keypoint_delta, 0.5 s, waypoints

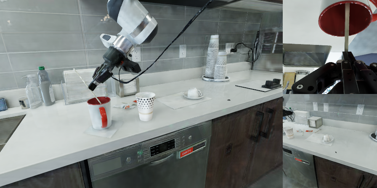R -190 136 525, -59 71 -39, 53 -3 -85, 4. Camera 310, -1 31 95, 100 4 0

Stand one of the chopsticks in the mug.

R498531497502501503496502510
